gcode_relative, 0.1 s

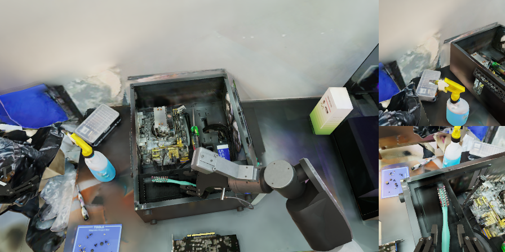R 355 23 218, 24 75 -61, 96 -29 2, 29. L 366 418 295, 75 -33 -58, -41 -91 -2, 70. Camera 138 32 878, 50 -3 -86, -6 -100 0

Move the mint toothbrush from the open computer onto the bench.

T1 G91 G1 X-0.1 Y0.8 Z-1.7 A0.1 B0.2 C-0.1 S28.0
